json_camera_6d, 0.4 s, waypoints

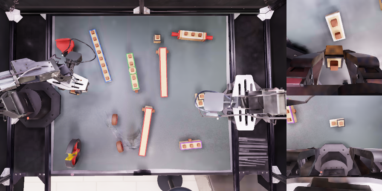R 278 22 587, 1 4 100, -1 -100 4, 54. L -289 -23 772, -5 28 96, 97 24 -1, 31. Camera 846, 1 -4 -100
{"right": {"position": [0.278, 0.022, 0.587], "rotation": [-1.000, 0.007, 0.005, -0.007, -0.999, 0.042], "gripper": 0.054}, "left": {"position": [-0.289, -0.023, 0.772], "rotation": [0.230, -0.931, 0.283, 0.972, 0.235, -0.013], "gripper": 0.031}}

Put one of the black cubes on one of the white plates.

{"right": {"position": [0.278, 0.022, 0.587], "rotation": [-1.000, 0.006, 0.004, -0.006, -0.999, 0.042], "gripper": 0.054}, "left": {"position": [-0.295, -0.045, 0.771], "rotation": [0.053, -0.954, 0.294, 0.998, 0.055, -0.004], "gripper": 0.000}}
